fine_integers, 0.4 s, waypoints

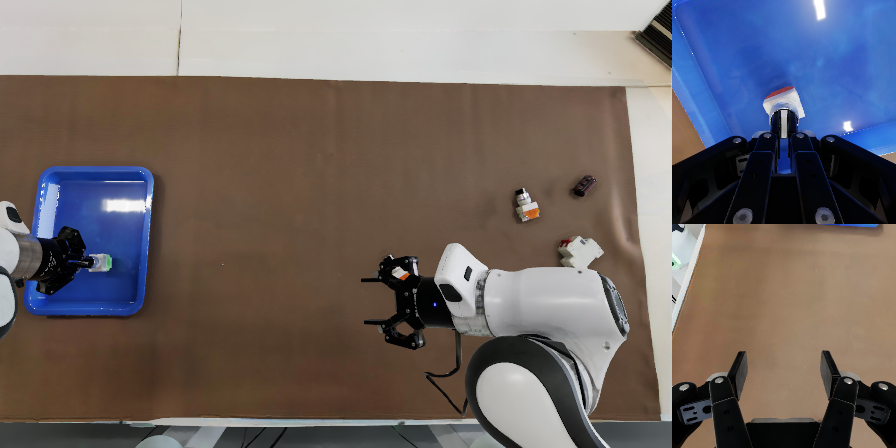R 411 -68 228, -4 70 -71, 100 6 0, 66. L 479 505 94, -1 -1 -100, 96 -30 -1, 9. Camera 454 2 875, 14 -2 -99, 0 -100 2
41139,-6775,22817,-17016,-18109,-7033,6585,47909,50536,9416,25271,18626,-241,905

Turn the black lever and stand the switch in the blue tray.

41137,-6753,22794,-17001,-18110,-7026,6571,47944,51040,9190,25536,18295,-45,44
